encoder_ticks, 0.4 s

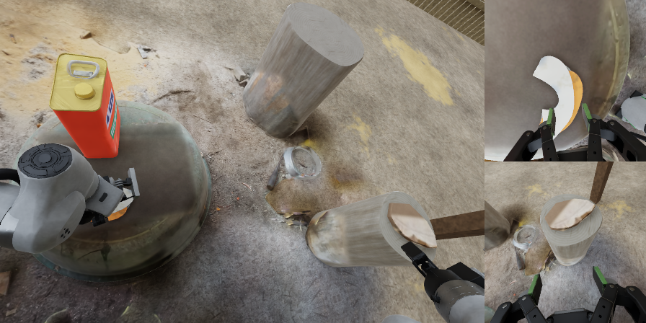R joints -27 -44 5 -131 -13 128 25, 415 -508 579, 52 -46 -72, -67 -75 0, 88. L joints -15 -24 18 -141 6 118 53, 421 325 281, 2 -2 -100, -80 -59 0, 50. Camera 292 112 1028, 48 -21 -85, 16 -93 32
1745,1542,2101,561,1903,3506,2330,88,1873,1771,2248,446,2119,3395,2646,50

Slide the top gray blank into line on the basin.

1727,1560,2115,587,1889,3498,2354,88,1864,1792,2247,455,2127,3396,2666,50
